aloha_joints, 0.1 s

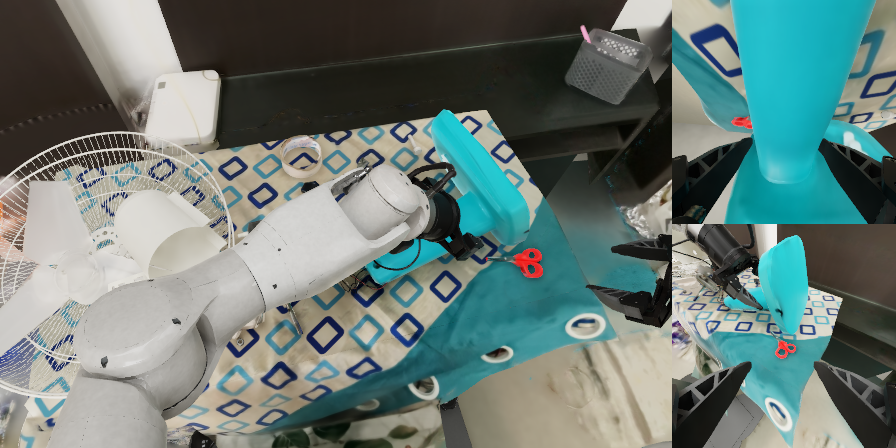R joints -45 27 -1 -103 70 -16 36, 275 -454 119, 62 42 -66, 57 -82 0, 82. L joints 21 -94 3 -60 118 -32 13, 431 -297 84, 16 -71 -69, 98 22 0, 82. Camera 104 12 778, 47 -12 -87, -25 -97 0
[0.364, -1.647, 0.045, -1.047, 2.055, -0.558, 0.226, 1.00, -0.785, 0.478, -0.010, -1.800, 1.213, -0.271, 0.625, 0.99]

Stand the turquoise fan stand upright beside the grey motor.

[0.377, -1.698, 0.060, -0.957, 2.067, -0.531, 0.249, 1.00, -0.785, 0.478, -0.010, -1.800, 1.213, -0.271, 0.625, 1.00]
